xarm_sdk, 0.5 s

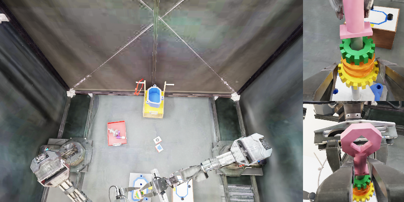R -195 51 213, -36 90 -25, 93 37 -1, 14. L -201 62 139, 36 -88 -30, -93 -37 -1, 45. Camera -167 16 1135, 44 0 -90, 2 -100 1
right.set_servo_cartesian([-195.4, 51.2, 213.1, -176.9, -75.5, 108.8])
right.set_gripper_position(157)
left.set_servo_cartesian([-201.2, 62.0, 139.0, -177.6, -72.3, -70.4])
left.set_gripper_position(523)

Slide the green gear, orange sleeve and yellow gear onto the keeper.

right.set_servo_cartesian([-193.9, 53.5, 230.6, -178.9, -77.1, 110.7])
right.set_gripper_position(0)
left.set_servo_cartesian([-198.0, 62.5, 142.3, -179.0, -72.2, -68.7])
left.set_gripper_position(351)
